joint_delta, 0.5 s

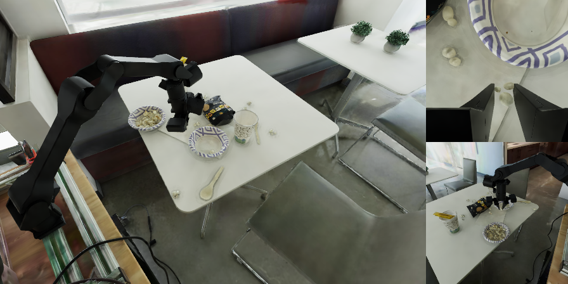R joints 9 140 117 -63 6 58, 486 60 64, 10 -9 -99, -75 -66 -2, 19. Camera 173 -423 622, 46 48 -75, 75 -66 3

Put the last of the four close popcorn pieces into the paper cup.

R484474481553529411499
